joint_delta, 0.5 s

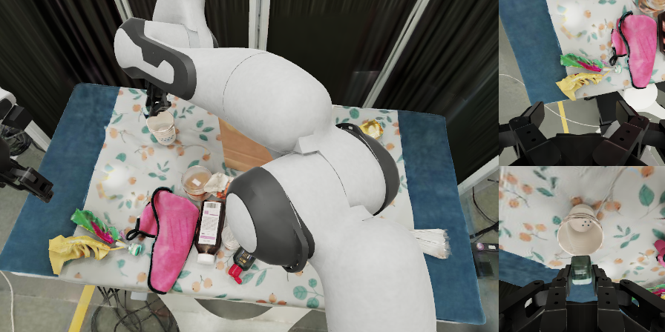R joints 20 49 19 -70 12 120 42, 608 231 160, -16 38 -91, -88 -48 -4, 24. L joints 4 -44 12 -154 10 109 -23, 300 352 306, -2 1 -100, -22 -98 -1, 85. Camera 96 -67 866, 46 4 -89, 10 -100 0

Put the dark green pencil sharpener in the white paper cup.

R515529483549480468521476 L497490505490496509507500
